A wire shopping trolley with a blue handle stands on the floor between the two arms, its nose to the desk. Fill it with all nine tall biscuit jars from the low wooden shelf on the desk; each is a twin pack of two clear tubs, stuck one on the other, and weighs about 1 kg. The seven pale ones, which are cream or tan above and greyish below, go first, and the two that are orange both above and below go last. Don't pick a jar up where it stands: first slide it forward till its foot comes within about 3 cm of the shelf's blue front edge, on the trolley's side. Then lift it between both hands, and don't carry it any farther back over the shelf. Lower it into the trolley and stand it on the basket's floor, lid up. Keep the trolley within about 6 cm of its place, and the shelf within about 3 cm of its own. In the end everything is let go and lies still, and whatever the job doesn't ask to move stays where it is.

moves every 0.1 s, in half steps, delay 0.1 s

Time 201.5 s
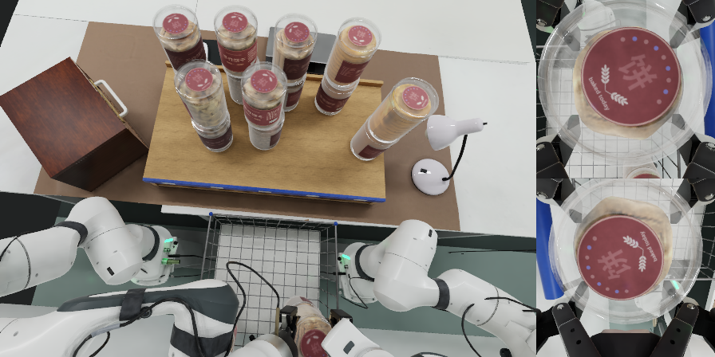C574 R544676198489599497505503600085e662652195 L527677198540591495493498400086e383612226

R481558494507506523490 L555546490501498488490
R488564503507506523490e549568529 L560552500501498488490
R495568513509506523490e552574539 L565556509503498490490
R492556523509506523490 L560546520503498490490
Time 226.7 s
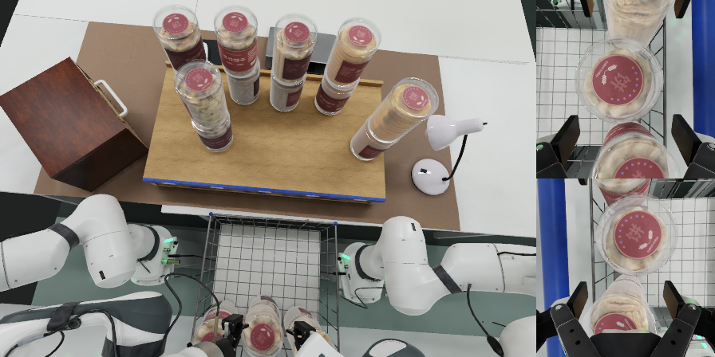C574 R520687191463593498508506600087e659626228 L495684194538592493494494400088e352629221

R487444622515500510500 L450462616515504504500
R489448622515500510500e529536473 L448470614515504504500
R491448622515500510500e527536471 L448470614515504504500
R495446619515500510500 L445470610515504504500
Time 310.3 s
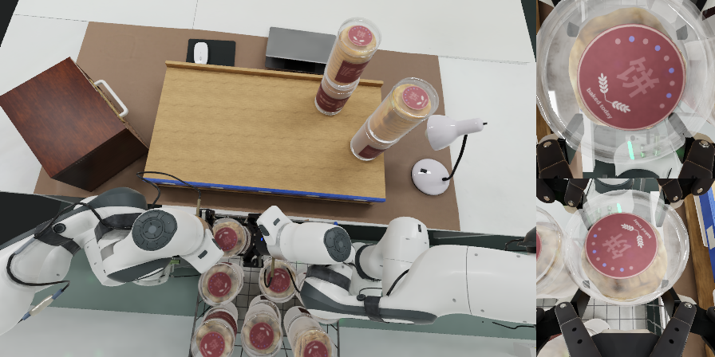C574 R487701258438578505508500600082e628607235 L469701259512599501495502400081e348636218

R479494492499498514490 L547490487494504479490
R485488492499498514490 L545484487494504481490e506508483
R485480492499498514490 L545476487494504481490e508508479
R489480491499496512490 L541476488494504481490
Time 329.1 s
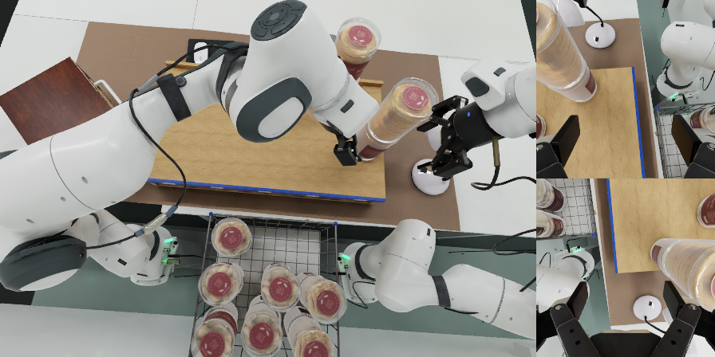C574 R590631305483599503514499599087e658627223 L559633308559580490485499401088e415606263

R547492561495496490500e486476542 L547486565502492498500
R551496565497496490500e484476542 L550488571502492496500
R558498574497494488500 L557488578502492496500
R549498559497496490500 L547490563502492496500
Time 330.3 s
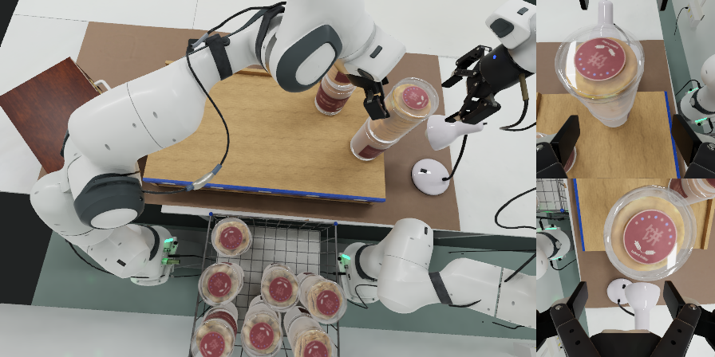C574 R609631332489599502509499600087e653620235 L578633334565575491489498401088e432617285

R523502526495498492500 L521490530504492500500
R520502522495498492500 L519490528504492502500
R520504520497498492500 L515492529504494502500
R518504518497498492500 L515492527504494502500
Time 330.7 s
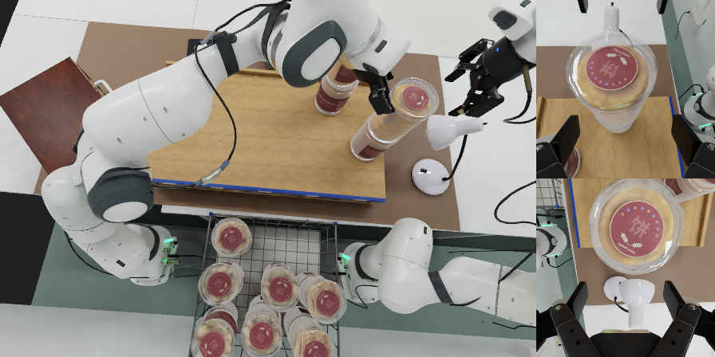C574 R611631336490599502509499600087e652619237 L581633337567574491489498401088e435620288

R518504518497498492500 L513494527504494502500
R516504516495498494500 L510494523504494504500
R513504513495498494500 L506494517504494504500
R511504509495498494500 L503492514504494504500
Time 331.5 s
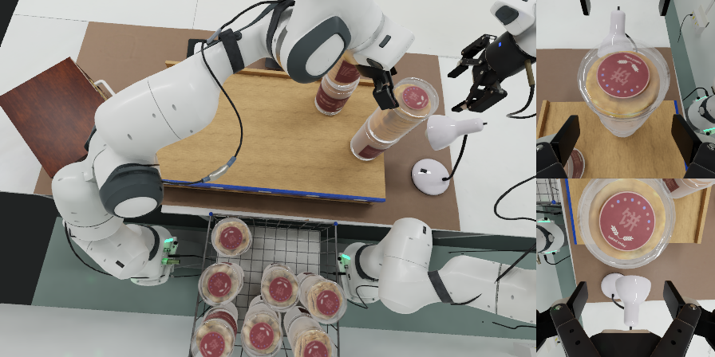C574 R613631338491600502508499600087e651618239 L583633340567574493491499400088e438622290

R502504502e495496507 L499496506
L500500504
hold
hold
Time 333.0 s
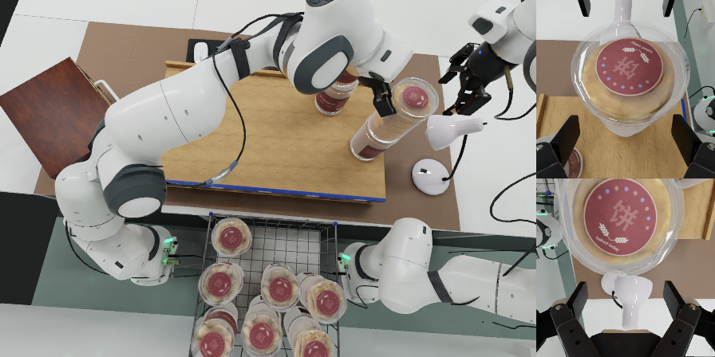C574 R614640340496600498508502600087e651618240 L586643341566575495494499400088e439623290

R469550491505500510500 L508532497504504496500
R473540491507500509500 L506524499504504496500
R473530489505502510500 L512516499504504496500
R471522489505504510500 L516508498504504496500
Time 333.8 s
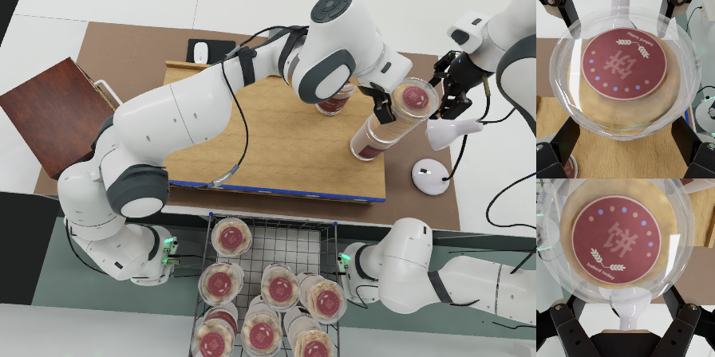C574 R610646341497600498506502600087e652618239 L589648340566575495494499400088e441624291

R461510488505504510500 L523500508
R466510487503504510500 L515500506
R468510487503504510500 L511500505
R468510487503504510500 L508500503
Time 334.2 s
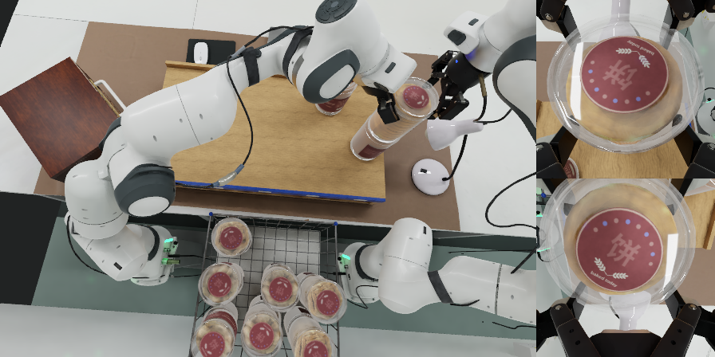C574 R608646341497600499506501600087e651618239 L591648340566575495493499400088e443626291

R468510487503504510500 L508500503
R468510487503504510500 L508500503
R471510489503504512500 L508500501
R475508491503504512500 L508500501
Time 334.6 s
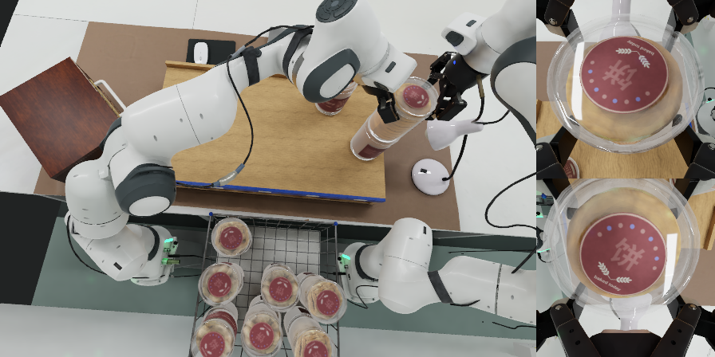C574 R607646340497600499506501600087e652618239 L591648340566575495493499400088e443626291

R479506494503504510500e515512490 L508500499
R483504494501502510500e511510493 L508500499
R485502494501500506500 L508500499
R485502494 L508500499
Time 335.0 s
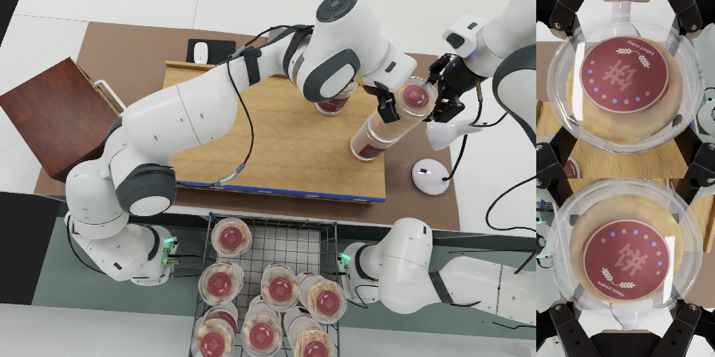C574 R606647340494600501508500600088e654620238 L591648341566575495493499400088e443626292

R485502496 L508500499
R487502495 L508500499
R487502495 L508500499
R487502495 L508500499
R487502495 L508500499
R487502495 L508500499
R487502495 L508500499
R487502495 L508500499
R487502495 L508500499
R485496496498498500490 L508494499500500498490
R485492496498498500490 L510490499500500498490
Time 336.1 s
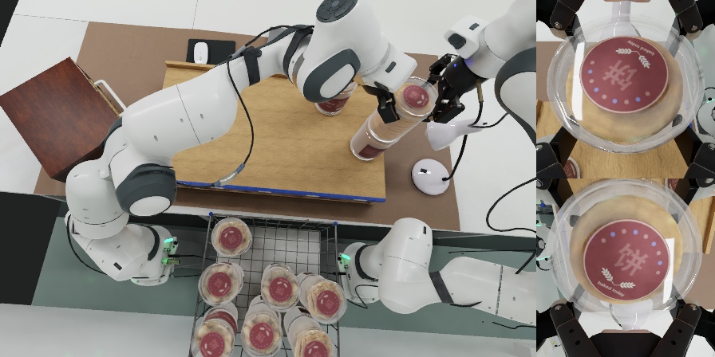C574 R606647340493600502508499600088e655621238 L591648340566575495493499400088e443626291

R484488486496498500490 L509486489500500498490
R485484473 L510484479
R483486452492498501490 L507484455496500496490
R482486427492498501490 L507484433494500497490
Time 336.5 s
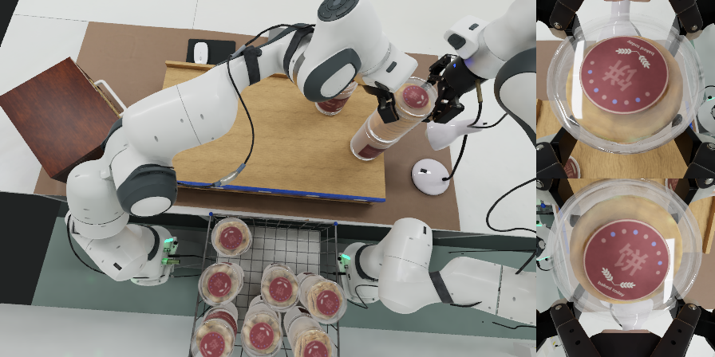C574 R606647340493600502509499600087e655621237 L591648340565576495492500400087e443626291

R478486404492498503490 L502484407493500495490
R472486386492496503490 L498484390493498495490
R469486395494496505490 L495484398495496494490
R467488393495494507490 L493484394495496492490
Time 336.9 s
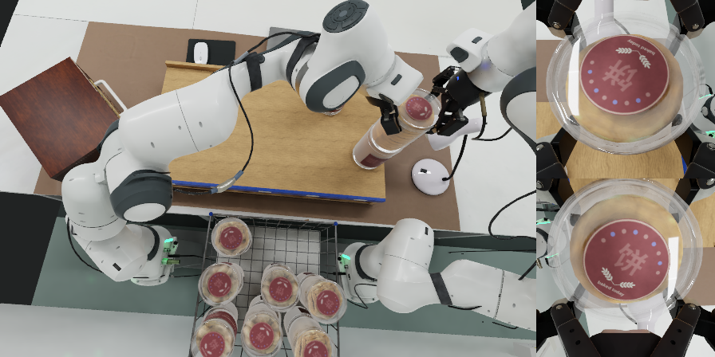C574 R607646330496600500510501599087e657623232 L591648331564577493491499400087e442624288

R465488393495494507490 L493484394495496490490
R465488401495494507490e504520447 L494482402495496490490
R463488397495494507490e502520443 L493482398495496490490
R463490395495496507490 L493482396495496488490
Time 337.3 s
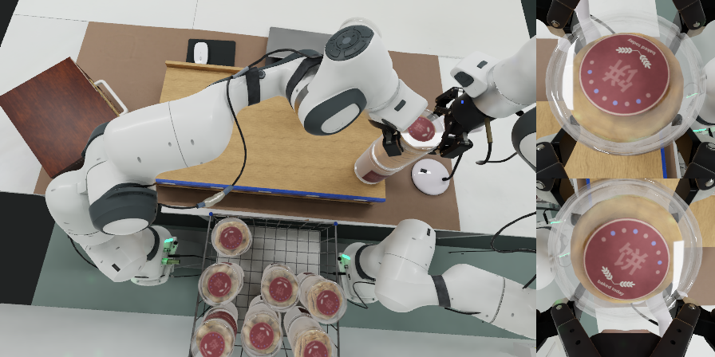C574 R606646316495600500510501600087e660628224 L590648317563578493490499400087e438619282

R464490407497496506490 L494482408495496488490
R461476418497494506490 L497468418495494488490
R458462428495494507490 L500454428495494488490
R449438441495494507490 L500432440495494488490
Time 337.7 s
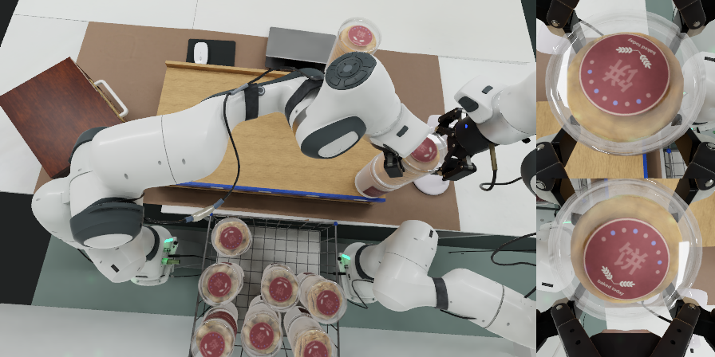C574 R605646304495600500510501599086e661632216 L589648305562578493490499401087e435615277

R441418452497494506490 L501412450497494488490
R415424455497494506490 L475418452497494488490
R393436455497494506490 L455430453499494488490
R394454465496492504490 L456448462497492488490
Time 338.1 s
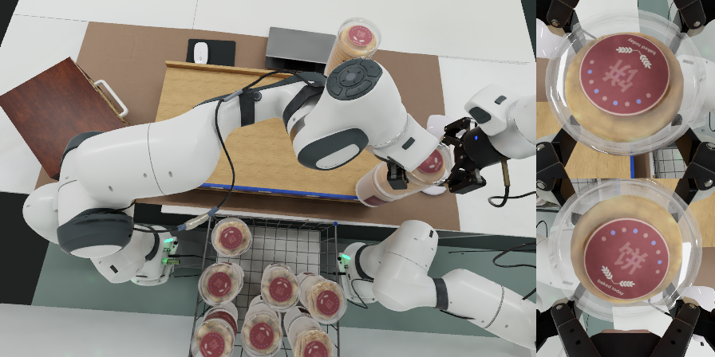C574 R602640296494600501511500599086e661633214 L587642297562578493489499401087e432613273

R382468464494492503490 L444462462495492487490
R372476465494492503490 L433472461494492485490
R376482473494492501490 L439476470494492485490
R369484476496492500490e445442510 L431480471496492484490
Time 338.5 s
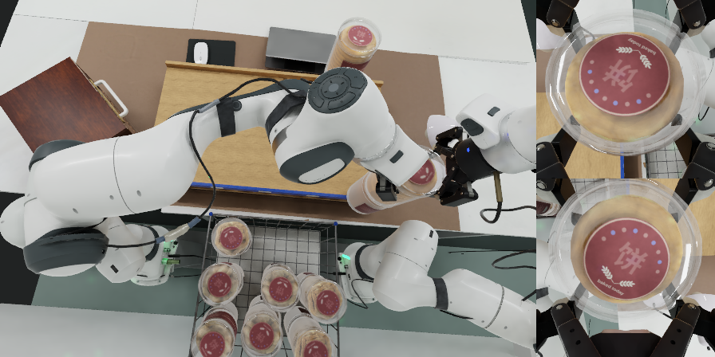C574 R594637289493600501511500599086e660632213 L578639290561579493489499401087e423609266

R363484474496492500490e443442510 L426480470496492484490
R371486478496492502490 L433480475498492484490
R368486474496492502490 L432480469498492482490
R368486470496494502490 L430482465498492482490
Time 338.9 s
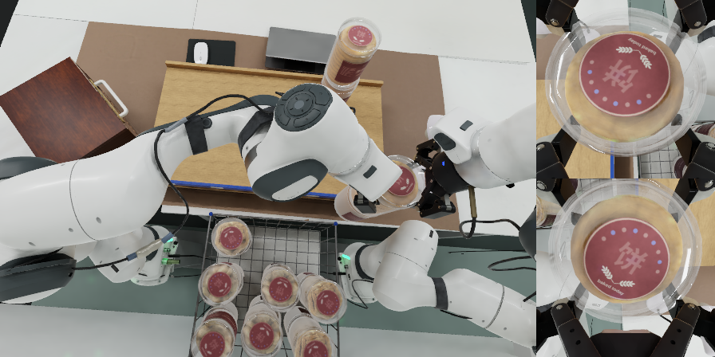C574 R583637283494600501510499599086e657630213 L567639284560579493490499401087e413606257

R374488471496494502490 L438482466498494482490
R375488463496494502490 L439482458498494482490
R378488453496494502490 L442484448498494482490
R389488456494494503490 L453484451496494482490
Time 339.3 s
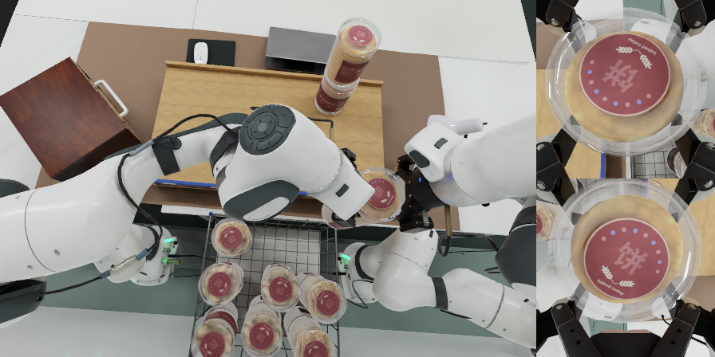C574 R572638276494600502510499599086e655628212 L556640277561579494490500401086e403605249

R394490447494492503490 L458484442496492482490
R397492443494492503490 L461486436496492482490
R409490455494492503490 L472484449496492482490
R410492449494492505490 L474486442496492484490
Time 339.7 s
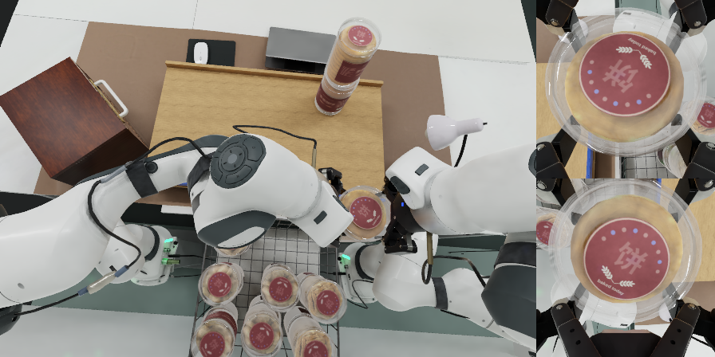C574 R564639266495600502511498599086e654628210 L548640267561579493489500401086e394606242

R411492441494490505490 L475486434496490484490
R411494435494490505490 L474488428494490485490e447524441
R410496431494492505490e465474494 L474490424494490485490
R415510441495492507490e471480491 L481504434496492484490
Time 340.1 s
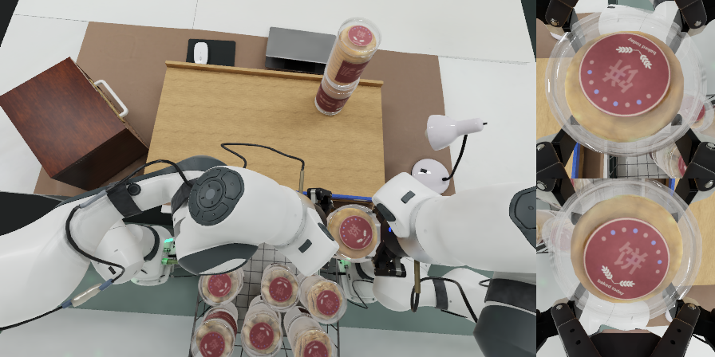C574 R559639256495600502511498599086e653628209 L543641257561579494489500401086e387608237

R420526452495492507490 L486518445496492484490
R433548477495492507490 L499540470496492484490
R441566496495492509490 L507558491496492484490
R449578509495492509490 L515570504496492484490
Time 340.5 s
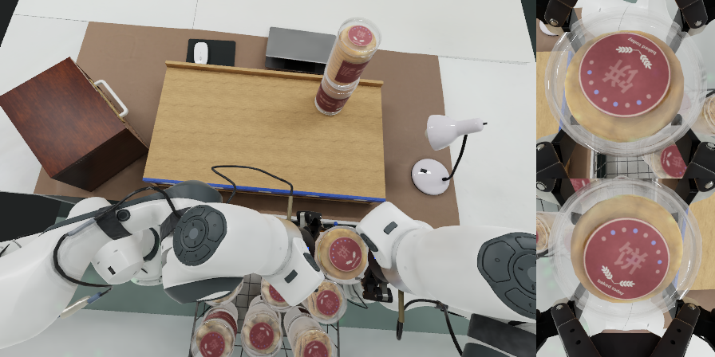C574 R555645247497600502510498599086e653630207 L539647248561579494490500401086e382610232

R451586515495492511490 L519576510496492484490
R452562517497492510490 L519552512496492484490
R456562517497492510490 L523552512496494484490
R460564516497494510490 L527554511496494482490
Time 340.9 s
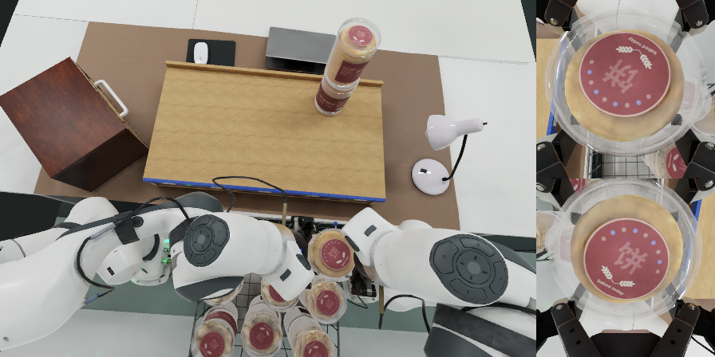C574 R554658247497600501510499600086e657635206 L538660248561579495491500400086e382610232

R461556516497494510490 L529548511496496482490
R463564516497494510490 L531556511496496484490
R463570516497492512490 L533560511496496484490
R463560514497492512490 L533550509496494484490
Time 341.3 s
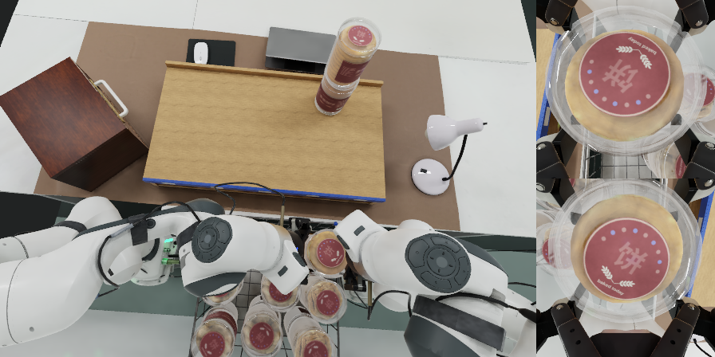C574 R555670248498600501510500599086e660639204 L538672249561579494491500400086e384609233

R465564514497492512490 L535554508498494484490
R467566514499492512490 L535556508498496484490
R465550514499492514490 L535540508498496484490
R465554514499494514490 L535544508498496484490
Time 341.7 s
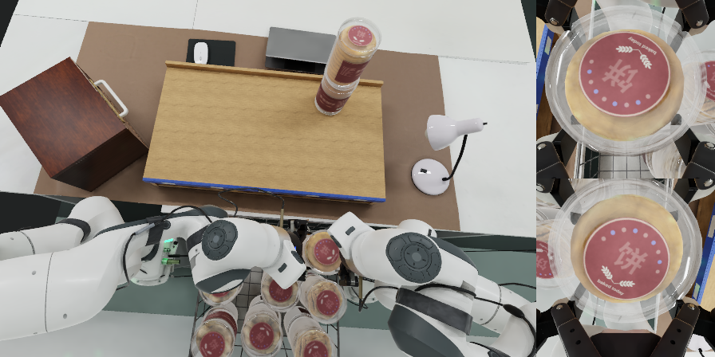C574 R556683248499600500510500600086e663644204 L540685249561579494491500400086e389608237

R465556514499492514490e497522474 L535546508498496484490
R463536512499492514490 L533526507498496484490
R461534510500492516490 L533524507498496484490
R461528510500492516490 L531516505499496486490
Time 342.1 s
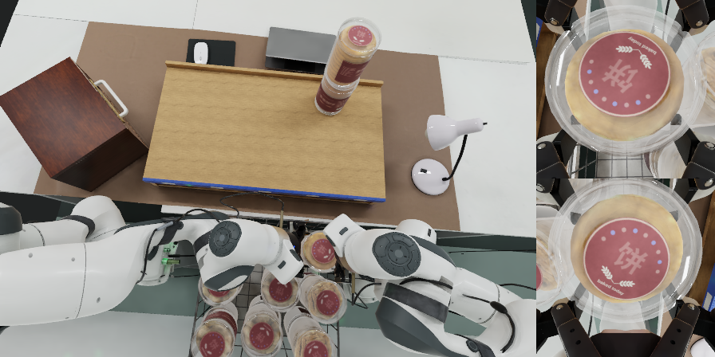C574 R557695249500600499510501599086e665648203 L541697250562578494491499400086e396606242

R459518510502492516490 L529506505501496486490
R463512510502492516490 L523500506501496486490
R467504508502492516490 L519492504500496484490
R471498507502492516490 L515486504500494484490
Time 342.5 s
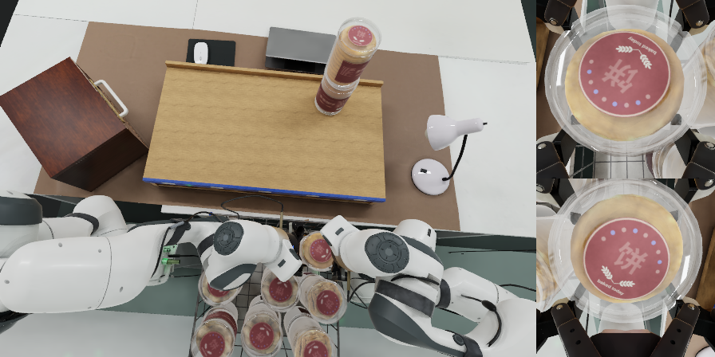C574 R558703249500600499510501599086e666650202 L541705250561579493491498400086e402605245

R471490507502492516490 L514478502501494486490
R473488507502492516490 L508476503501496488490
R477486507502492516490 L505476506501496488490
R481492506501492514490 L501480506501496488490
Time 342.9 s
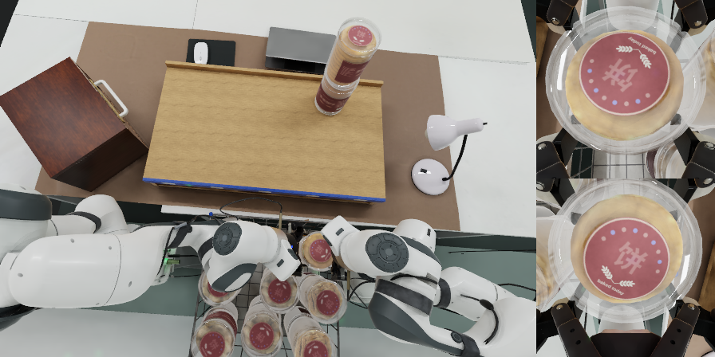C574 R558705249498600499510501599086e668653202 L541707250563577493491498400085e404605247

R485496506501492512490 L499486506501496490490
R488500505501492510490 L495490507501496492490
R489500507501492508490 L495492507501496492490
R489500507501492508490 L495492507501496494490
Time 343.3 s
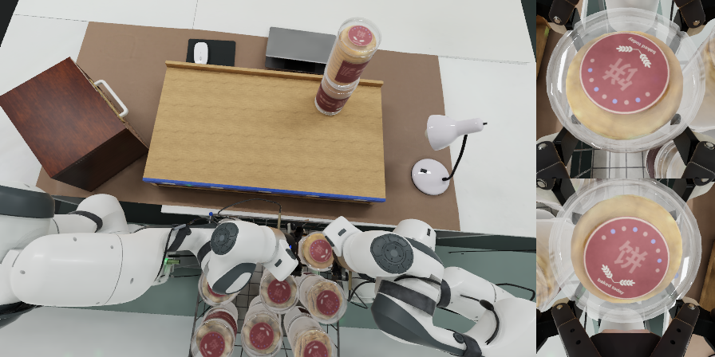C574 R557705249496600499511501599086e669656202 L541707250565576493491498400085e404605248

R489500507501492506490 L495492507501496494490
R489500507501492506490 L495492507
R489500507500492504490 L495492507
R491500507500492504490 L495492507
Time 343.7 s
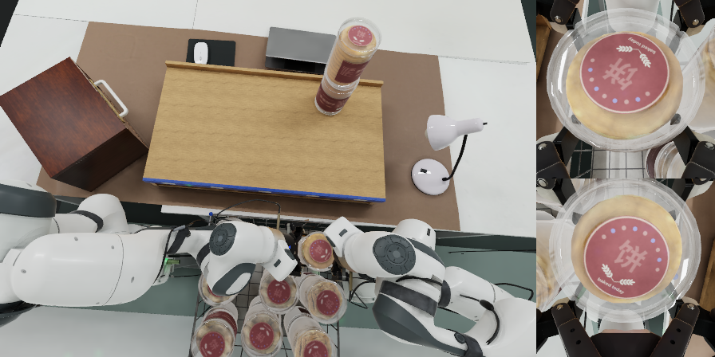C574 R557705249495600500510501599086e669657202 L541707249565575493492498400085e404605249

R491500507500492504490 L495492507
R491500507500492504490 L495492507
R491500507500492504490 L495492507
R491500507500492504490 L495492507
R491500507500492504490 L495492507
R491500507500492504490 L495492507
R491500507500492504490 L495492507
R491500507500492504490 L495492507
R510500501500492498514 L488492503502496496514
R530500497499492494500 L482492500
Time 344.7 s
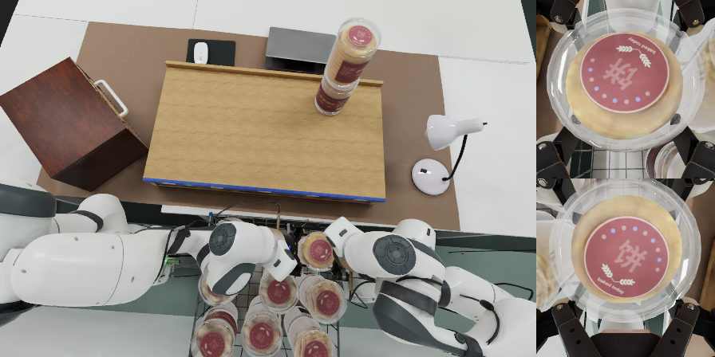C574 R557705249494600500510501599086e669658202 L541707249565575493492498400085e404605249

R542490496499492494500 L476482501
R550482495499492494500 L468476503
R544456499500492502500 L447462510
R537434504503492508500e516548500 L427448516
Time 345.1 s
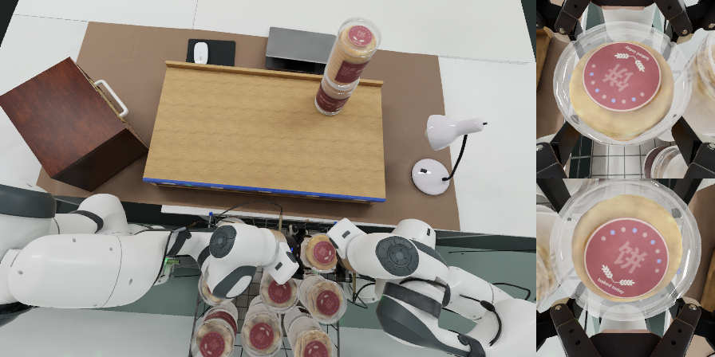C574 R560705247496600499510501599087e670661201 L543703247567573493491498400088e403605248

R527402511503492508500e506512503 L427424528504494504500
R524378514503492506500 L430410538506494503500
R525372544502492502500 L440414577508492503500
R530378575502494498500 L452428612508492503500
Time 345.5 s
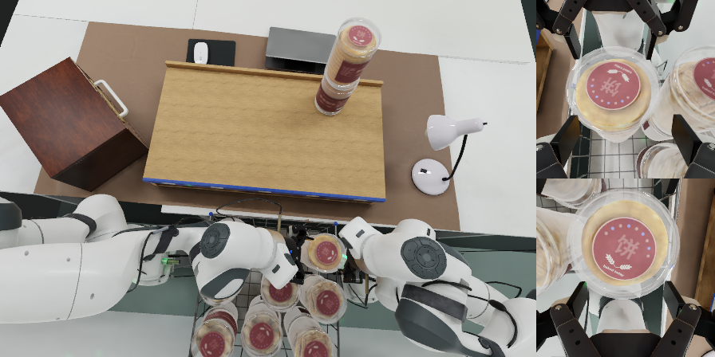C574 R562695249489599501510500600087e672666202 L541690246568572490489497401088e392606243

R533390603498494496500 L462444639507490505500
R535400619495492492500 L474454650505492508500
R532402629493492491500 L480456649505494506500
R529402638495492490500 L483456643505498506500
